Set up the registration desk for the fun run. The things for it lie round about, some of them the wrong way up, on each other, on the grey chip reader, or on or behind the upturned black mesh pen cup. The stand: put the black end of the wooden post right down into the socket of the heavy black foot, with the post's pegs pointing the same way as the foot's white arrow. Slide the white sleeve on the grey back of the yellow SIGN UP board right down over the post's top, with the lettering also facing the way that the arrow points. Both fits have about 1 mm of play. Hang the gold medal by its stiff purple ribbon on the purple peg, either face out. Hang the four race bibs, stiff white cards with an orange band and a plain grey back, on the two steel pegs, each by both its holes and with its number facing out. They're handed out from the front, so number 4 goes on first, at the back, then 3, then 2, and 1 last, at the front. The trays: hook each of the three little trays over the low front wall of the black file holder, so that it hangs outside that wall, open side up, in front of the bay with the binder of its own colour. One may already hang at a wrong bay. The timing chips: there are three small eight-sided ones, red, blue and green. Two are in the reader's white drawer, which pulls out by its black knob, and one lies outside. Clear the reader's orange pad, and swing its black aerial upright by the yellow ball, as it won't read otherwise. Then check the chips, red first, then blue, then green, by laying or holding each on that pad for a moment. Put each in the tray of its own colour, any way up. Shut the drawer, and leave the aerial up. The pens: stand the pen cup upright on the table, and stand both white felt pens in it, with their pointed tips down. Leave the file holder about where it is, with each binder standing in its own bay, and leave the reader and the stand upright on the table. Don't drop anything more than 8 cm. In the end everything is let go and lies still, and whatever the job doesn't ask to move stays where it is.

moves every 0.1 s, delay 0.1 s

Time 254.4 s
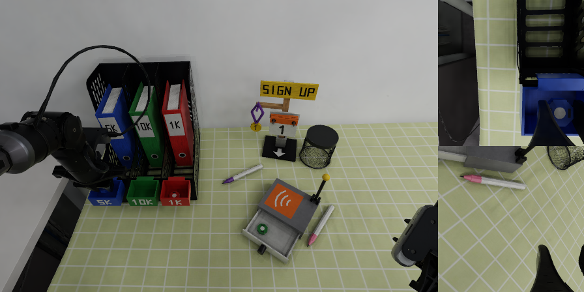C548 R576610293498577564560449562032 L428623328492599515600508499023

L499514498
L499510498
L499509497
L498508497
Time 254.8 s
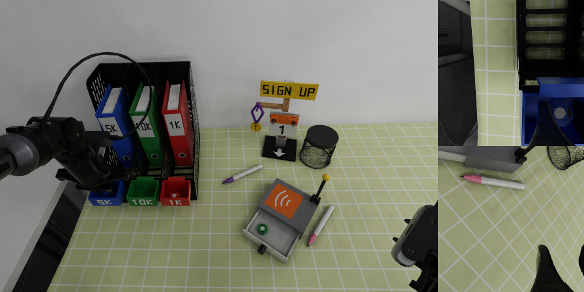C548 R576610293498577564560449562032 L428625329492599515600508499023

L498508497
L499508496
L499507497498500501514
L499504498498500500509
L499502499
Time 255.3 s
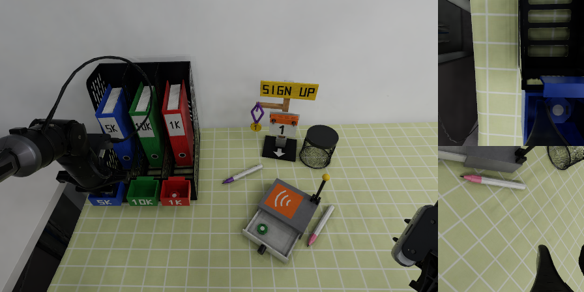C548 R576610293498577564560449562032 L427627328491599514600509499030

hold
hold
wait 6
L501488501
L501477501
